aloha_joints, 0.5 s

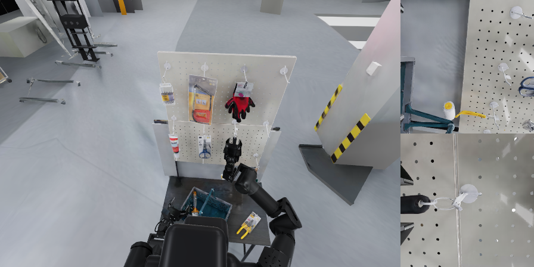R joints -56 -32 45 -111 -67 31 -71, 632 -149 599, 98 -18 0, -18 -98 0, 47. L joints 17 8 -6 -91 13 -18 -23, 450 145 202, 89 -45 3, -45 -89 12, 107. Camera -113 -1 1406, 70 4 -71, 6 -100 0
[0.303, 0.133, -0.100, -1.593, 0.222, -0.306, -0.399, 1.00, -0.972, -0.567, 0.779, -1.933, -1.168, 0.545, -1.232, 0.44]

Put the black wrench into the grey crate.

[0.303, 0.133, -0.100, -1.593, 0.222, -0.306, -0.399, 1.00, -0.969, -0.567, 0.777, -1.935, -1.168, 0.546, -1.229, 0.00]
